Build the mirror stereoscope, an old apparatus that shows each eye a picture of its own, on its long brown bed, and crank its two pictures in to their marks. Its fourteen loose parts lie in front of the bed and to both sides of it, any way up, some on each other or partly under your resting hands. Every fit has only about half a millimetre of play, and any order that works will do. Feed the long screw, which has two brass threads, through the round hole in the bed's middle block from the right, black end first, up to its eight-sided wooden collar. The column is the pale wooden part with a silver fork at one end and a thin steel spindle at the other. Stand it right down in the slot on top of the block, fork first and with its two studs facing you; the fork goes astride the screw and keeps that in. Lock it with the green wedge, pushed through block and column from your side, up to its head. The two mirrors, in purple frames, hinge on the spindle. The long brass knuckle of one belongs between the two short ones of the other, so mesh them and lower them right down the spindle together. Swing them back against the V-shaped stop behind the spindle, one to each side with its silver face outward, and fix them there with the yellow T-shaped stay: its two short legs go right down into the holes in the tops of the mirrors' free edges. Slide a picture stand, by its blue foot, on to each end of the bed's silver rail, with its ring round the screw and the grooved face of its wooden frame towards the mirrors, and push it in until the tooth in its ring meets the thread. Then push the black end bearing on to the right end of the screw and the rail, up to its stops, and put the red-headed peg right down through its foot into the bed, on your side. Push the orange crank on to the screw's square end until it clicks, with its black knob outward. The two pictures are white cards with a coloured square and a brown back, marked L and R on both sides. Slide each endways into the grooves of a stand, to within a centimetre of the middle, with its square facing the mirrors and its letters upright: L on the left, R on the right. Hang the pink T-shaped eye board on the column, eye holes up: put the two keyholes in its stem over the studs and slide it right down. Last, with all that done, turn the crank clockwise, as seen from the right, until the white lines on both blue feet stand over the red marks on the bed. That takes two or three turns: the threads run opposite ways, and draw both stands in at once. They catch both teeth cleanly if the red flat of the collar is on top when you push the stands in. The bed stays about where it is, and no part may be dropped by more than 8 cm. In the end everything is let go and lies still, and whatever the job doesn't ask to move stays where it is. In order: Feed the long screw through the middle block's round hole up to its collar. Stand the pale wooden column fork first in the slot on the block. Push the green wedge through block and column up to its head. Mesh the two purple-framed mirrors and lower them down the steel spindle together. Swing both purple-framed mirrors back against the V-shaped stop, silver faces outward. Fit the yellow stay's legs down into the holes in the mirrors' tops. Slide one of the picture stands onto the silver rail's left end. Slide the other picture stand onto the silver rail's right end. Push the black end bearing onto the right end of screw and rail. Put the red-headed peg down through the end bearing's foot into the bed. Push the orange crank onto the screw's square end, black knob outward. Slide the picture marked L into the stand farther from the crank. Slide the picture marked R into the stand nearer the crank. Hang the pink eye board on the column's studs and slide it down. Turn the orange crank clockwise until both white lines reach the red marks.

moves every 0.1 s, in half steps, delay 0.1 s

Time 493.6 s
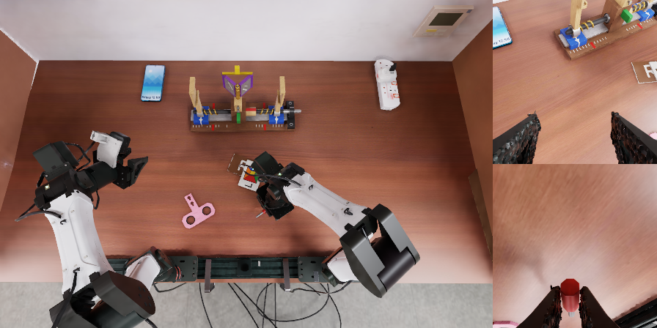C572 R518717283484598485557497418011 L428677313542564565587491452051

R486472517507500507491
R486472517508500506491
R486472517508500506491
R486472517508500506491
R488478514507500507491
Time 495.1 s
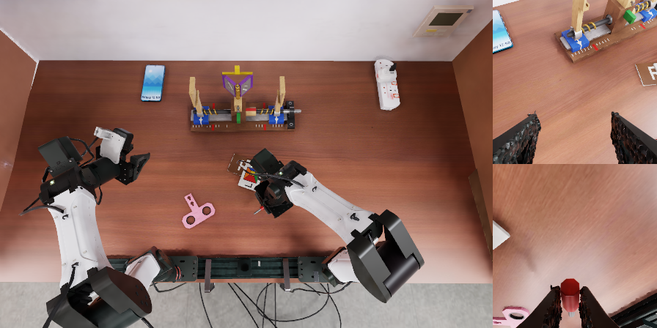C572 R516713285482598491559503419011 L430679317543564564587491451051

R534526506523480484491 L540548556488498492500
R533524512527478485491 L549546559489498491500
R529520507520482484491 L535538538489496491500
R533518508521484483491 L542534535492496490500
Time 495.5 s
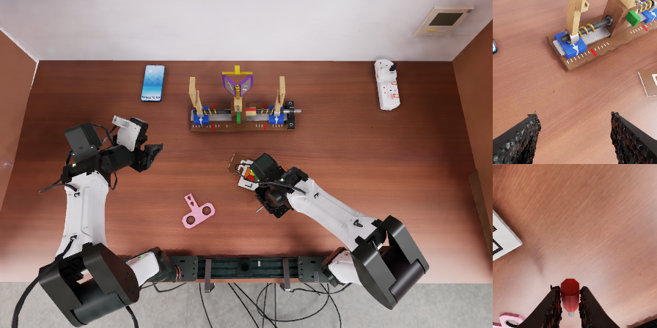C572 R517714288485599501565511425011 L436686326546565561585488449051

R533516512525482481491 L550528543497500491500
R534516513525482481491 L559528544495502489500
R534514518528482480491 L563536539492500487500
R534512521529482478491 L567538540493498488500
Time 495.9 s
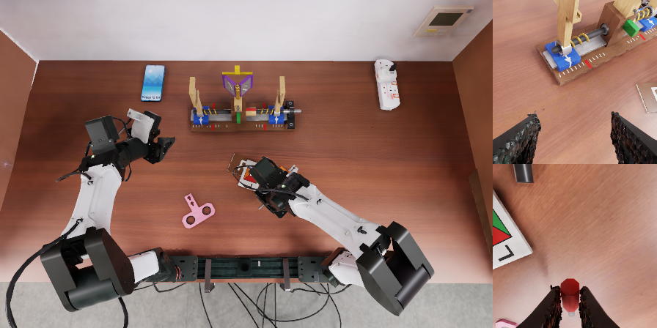C572 R519714290488598513571517432011 L443689333549562561584485448051

R534510521529482478491 L571542538492498487500
R531508526529482478491 L575546531489498488500
R527506528528484480491 L576548527489498488500
R525506531529484481491 L579546526489498488500
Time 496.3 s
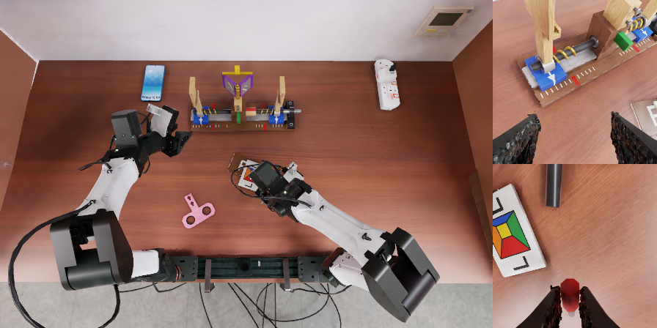C572 R520712295491596527577524441011 L455694340553559560582482446051

R525510519521488483491 L552536516489496491500
R526510522519486482491 L554536512489496491500
R522510532523486484491 L563534513492496490500
R521508541526484483491 L583542512492500487500
